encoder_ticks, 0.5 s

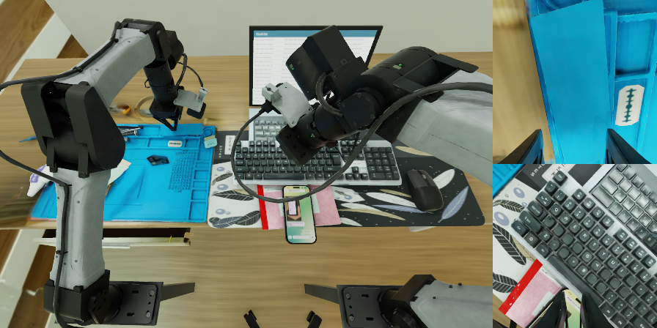R joints 36 90 80 -56 -4 -8, 294 -75 179, 29 28 -92, 70 -72 0, 12. L joints -10 145 135 -86 -1 84, 456 220 45, -11 3 -99, -99 8 11, 43. Camera 55 0 564, 45 2 -89, 1 -100 -1
2454,3075,2957,1409,2008,1960,12,1934,3701,3581,1074,2039,3008,43

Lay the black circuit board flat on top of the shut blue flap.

2454,3075,2957,1409,2008,1960,12,1946,3494,3328,1157,2041,2998,48
